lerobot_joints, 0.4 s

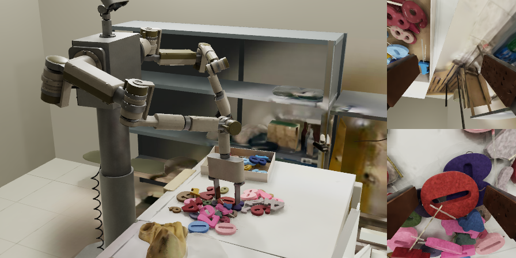R joints -16 78 -56 73 76 -24, 577 -174 32, 9 -4 -99, 94 -33 10, 84. L joints 10 38 -114 120 -82 -81, 454 332 138, 36 11 -93, -29 96 0, 79. Camera 979 -1683 882, -32 88 -34, 94 34 0
{"right_j1.pos": -16.0, "right_j2.pos": 77.8, "right_j3.pos": -56.4, "right_j4.pos": 73.2, "right_j5.pos": 76.0, "right_j6.pos": -24.2, "right_grip.pos": 100, "left_j1.pos": 9.8, "left_j2.pos": 37.8, "left_j3.pos": -113.8, "left_j4.pos": 120.2, "left_j5.pos": -81.9, "left_j6.pos": -81.3, "left_grip.pos": 94}

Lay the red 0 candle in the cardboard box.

{"right_j1.pos": -16.5, "right_j2.pos": 78.1, "right_j3.pos": -56.1, "right_j4.pos": 72.9, "right_j5.pos": 75.8, "right_j6.pos": -24.4, "right_grip.pos": 100, "left_j1.pos": 9.8, "left_j2.pos": 37.8, "left_j3.pos": -113.8, "left_j4.pos": 120.2, "left_j5.pos": -81.9, "left_j6.pos": -81.3, "left_grip.pos": 94}
